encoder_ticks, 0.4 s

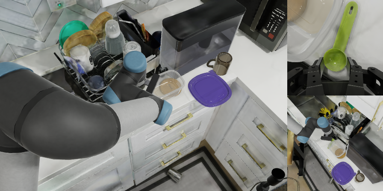R joints -208 -61 108 -149 -83 82, 630 -143 267, 24 2 -97, -92 32 -22, 39. Camera 25 -220 1144, 56 5 -83, 8 -100 0
-315,1357,3271,355,1109,2978,39

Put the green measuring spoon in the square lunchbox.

-358,1220,3340,435,1125,2899,0
